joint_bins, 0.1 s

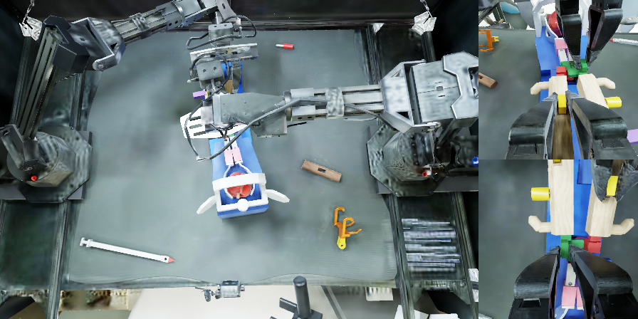R joints 0 23 -16 -15 78 80, 45 19 155, 26 8 -96, 23 -97 -2, 8. L joints 36 48 -34 -63 110 112, 118 -6 160, -93 -12 -33, -13 99 0, 8. Camera -198 -18 812, 25 -1 -97, -2 -100 1

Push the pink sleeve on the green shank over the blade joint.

128 128 128 128 129 131 0 128 128 128 128 128 128 13
